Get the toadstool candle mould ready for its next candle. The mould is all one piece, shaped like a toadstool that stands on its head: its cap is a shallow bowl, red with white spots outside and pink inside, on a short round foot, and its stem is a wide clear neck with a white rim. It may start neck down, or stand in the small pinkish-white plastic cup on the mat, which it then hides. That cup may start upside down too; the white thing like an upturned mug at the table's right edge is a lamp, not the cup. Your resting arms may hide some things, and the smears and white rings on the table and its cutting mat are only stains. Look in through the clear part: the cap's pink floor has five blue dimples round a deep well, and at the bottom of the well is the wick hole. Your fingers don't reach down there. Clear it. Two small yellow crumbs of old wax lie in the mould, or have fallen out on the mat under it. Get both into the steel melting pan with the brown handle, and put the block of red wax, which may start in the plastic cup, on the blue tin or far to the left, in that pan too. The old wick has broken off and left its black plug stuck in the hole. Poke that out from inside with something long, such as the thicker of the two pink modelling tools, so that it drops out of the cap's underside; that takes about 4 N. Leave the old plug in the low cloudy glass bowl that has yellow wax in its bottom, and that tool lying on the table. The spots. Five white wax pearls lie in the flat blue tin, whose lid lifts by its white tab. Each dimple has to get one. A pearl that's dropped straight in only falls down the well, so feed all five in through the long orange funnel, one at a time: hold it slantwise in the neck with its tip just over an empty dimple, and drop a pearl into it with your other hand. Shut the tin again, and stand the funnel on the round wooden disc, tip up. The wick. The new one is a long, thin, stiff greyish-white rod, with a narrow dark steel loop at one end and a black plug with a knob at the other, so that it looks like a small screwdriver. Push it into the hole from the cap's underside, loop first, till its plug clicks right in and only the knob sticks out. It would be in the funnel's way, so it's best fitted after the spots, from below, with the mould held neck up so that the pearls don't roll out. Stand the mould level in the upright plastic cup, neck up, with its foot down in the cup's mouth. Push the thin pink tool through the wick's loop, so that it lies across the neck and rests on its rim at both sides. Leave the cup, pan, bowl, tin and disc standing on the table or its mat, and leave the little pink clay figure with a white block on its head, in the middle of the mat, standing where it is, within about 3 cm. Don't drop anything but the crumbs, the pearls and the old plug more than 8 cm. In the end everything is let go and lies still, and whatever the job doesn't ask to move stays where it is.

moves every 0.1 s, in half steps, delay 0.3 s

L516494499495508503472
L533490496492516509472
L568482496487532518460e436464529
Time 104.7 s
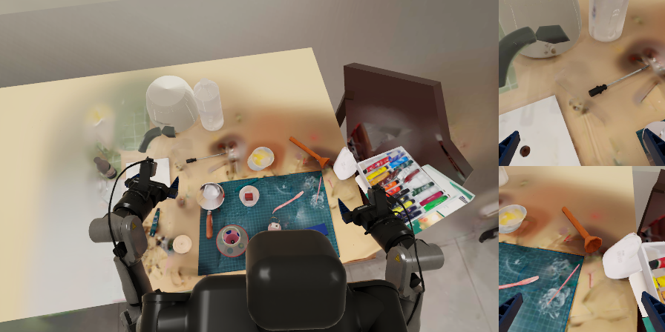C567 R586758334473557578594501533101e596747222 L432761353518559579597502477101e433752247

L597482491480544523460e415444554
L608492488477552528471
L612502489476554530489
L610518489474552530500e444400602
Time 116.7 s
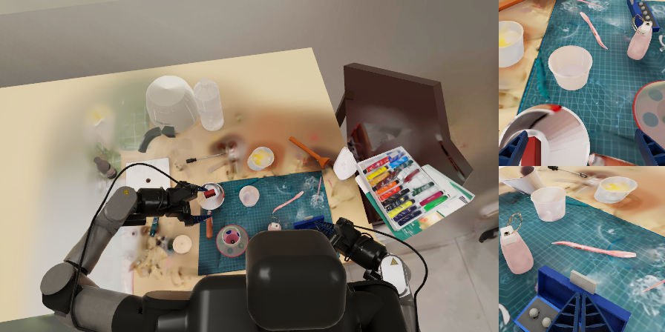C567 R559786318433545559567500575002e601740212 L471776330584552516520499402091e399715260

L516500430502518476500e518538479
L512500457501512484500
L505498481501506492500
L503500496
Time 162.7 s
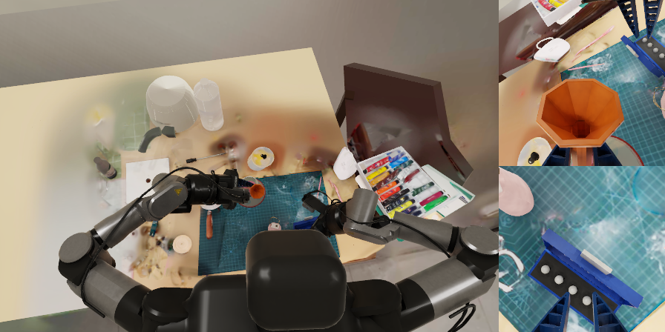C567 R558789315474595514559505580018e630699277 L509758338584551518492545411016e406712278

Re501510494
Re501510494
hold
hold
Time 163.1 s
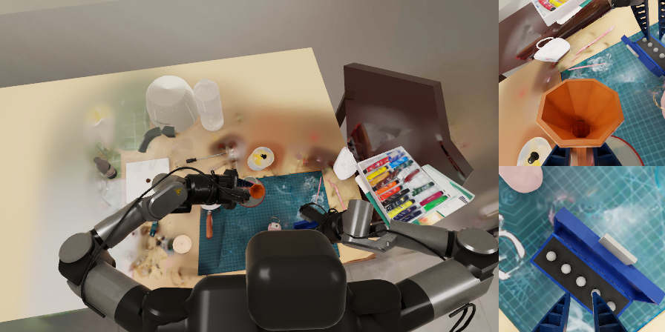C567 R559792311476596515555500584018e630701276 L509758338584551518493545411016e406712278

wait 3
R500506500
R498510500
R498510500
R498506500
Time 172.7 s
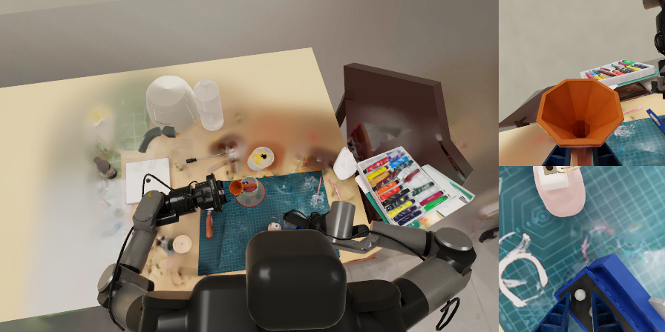C567 R548798310475596511540500592017e624715279 L501757341597490522524527407016e421741265

R498502500500500500495
hold
hold
hold
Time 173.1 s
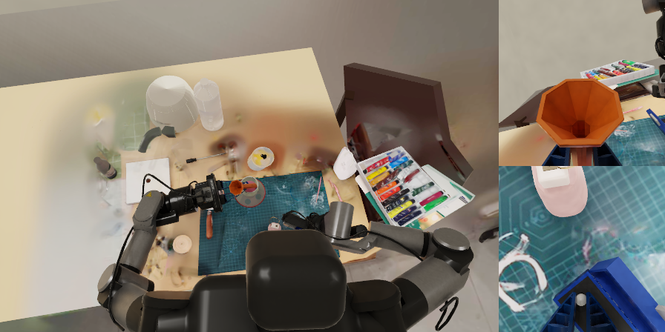C567 R548800310475596511539500592008e623716279 L501757341597490522524527407016e421741265

R500488500
R500476500
R498450510502500502500
R495430517503500505500
R482422546508500512500
R472426566511500520500
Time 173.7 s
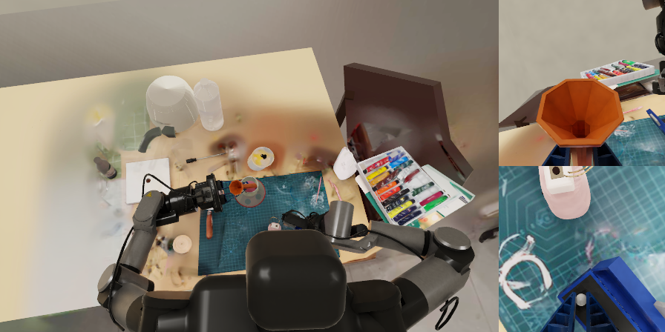C567 R547796309474596510540501592008e623714280 L501757341597490522524527407016e421741265

R463426581514500525500
R459426582516502527500
R448422576517502531500e500502500
R443420569516502533500e496510499
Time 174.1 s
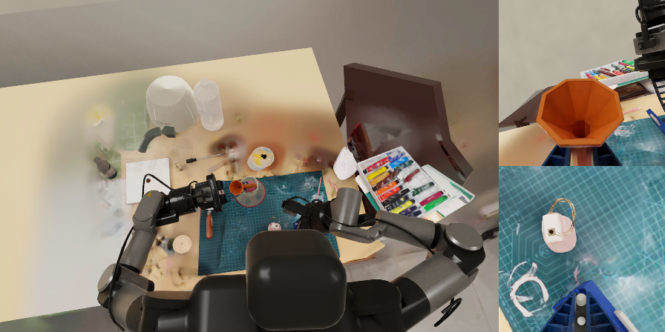C567 R542782318463592514539501592008e625708281 L501757341597490522524528407016e421741265

R433420555516500537500
R429418546516500537500
R423420531516502537500
R417420520517500540500
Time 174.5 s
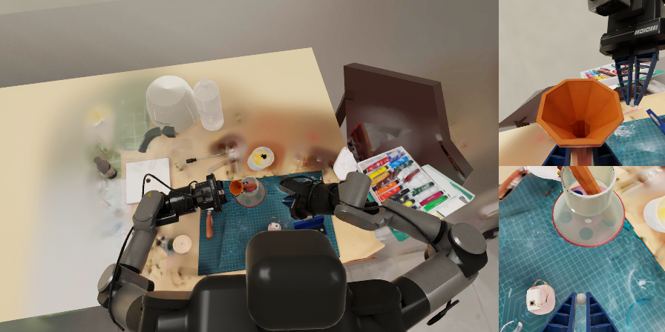C567 R530765333443579524539500592008e625707282 L501757341597490522524528407016e421741265

R413424497515498539500
R411426484516500537500e469568491
R419446476513500531500e462576487
R427466475510498526500
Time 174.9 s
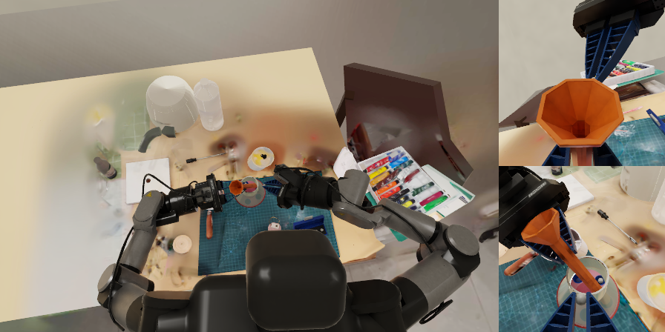C567 R513748339424556533540500592008e622713282 L501757341597490522524528407016e421741265

R449498487505498515500
R464522496501500508500
R481526505
R487518502
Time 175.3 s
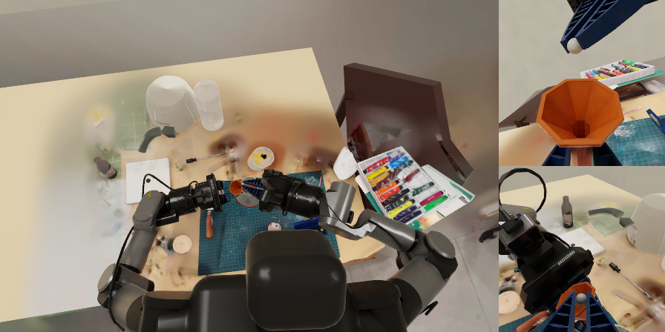C567 R498739336414536537539499592008e615726281 L501757341597490522524528407016e421741265

R495508503
hold
R500500500500500498510
R500500500500500500510
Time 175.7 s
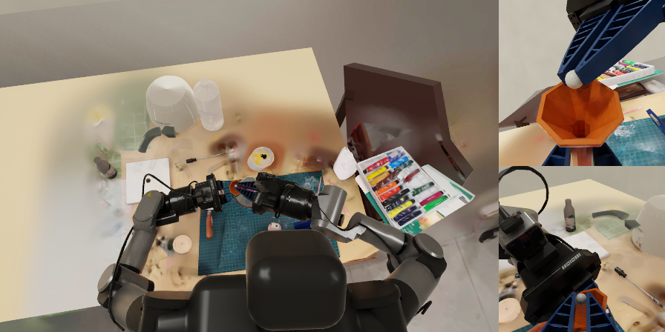C567 R494743336414534537540500592008e611730280 L501757341597490522524528407016e421741265

R500498500502500500507
hold
hold
hold
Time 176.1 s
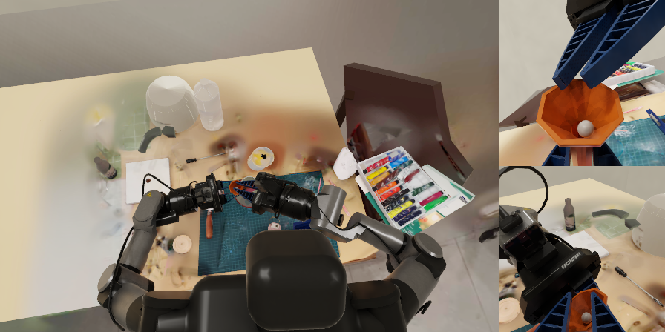C567 R493743336414534537540500592016e611731280 L501757341597490522524528407016e421741265

hold
hold
hold
hold
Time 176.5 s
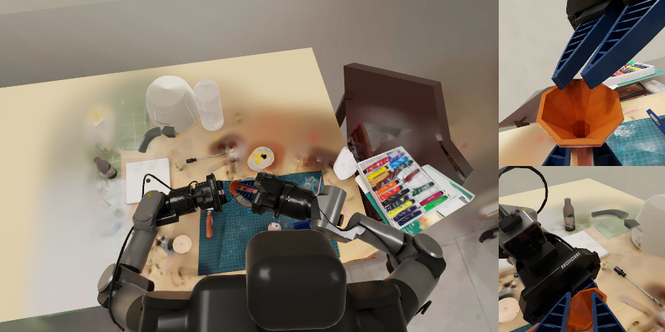C567 R494743336414534537540500592017e611731280 L501757341597490522524528407016e421741265

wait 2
R509494497498500498500 L498500500496502497490
R515488495 L498498502493502495490
R539498487495500485500 L495496507487504494490
R559514478489500472500 L493496507481506491490
R571536476488498463500 L492496513476506488490
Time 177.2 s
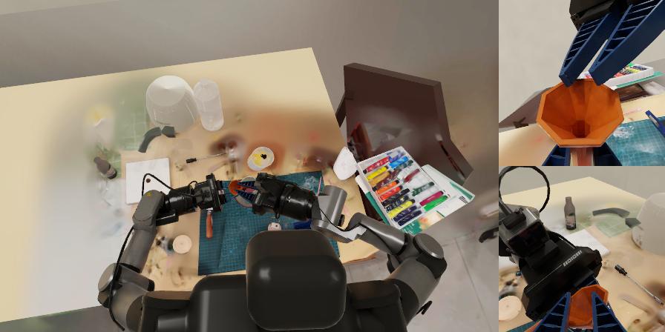C567 R494742335414535537540500592017e612729280 L500756341597489522524526406016e422741265

R578558473487498459500 L491496515470506489490
R580570469487500459500 L495498519465506492490
R579570469486500463500 L497502520464506496490
R579570467485500467500e519484485 L500504520465504500490
